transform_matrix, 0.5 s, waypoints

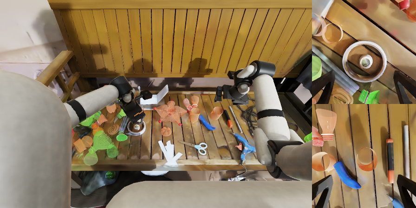R 582 -264 140, 35 9 -93, -8 -99 -12, 88. L 532 160 88, 14 -19 -97, -82 -58 -1, 82. Base. Camera 65 61 657, 70 0 -72, 0 -100 0
right matrix: 0.934 -0.076 0.350 0.582 -0.112 -0.990 0.086 -0.264 0.340 -0.119 -0.933 0.140; gripper: 0.088
left matrix: 0.558 -0.817 0.144 0.532 -0.796 -0.576 -0.187 0.160 0.236 -0.010 -0.972 0.088; gripper: 0.082
base: 0.000 0.000 0.000

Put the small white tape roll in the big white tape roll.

right matrix: 0.934 -0.076 0.350 0.582 -0.112 -0.990 0.085 -0.264 0.340 -0.119 -0.933 0.139; gripper: 0.089
left matrix: 0.561 -0.815 0.144 0.530 -0.796 -0.579 -0.179 0.165 0.230 -0.014 -0.973 0.116; gripper: 0.088
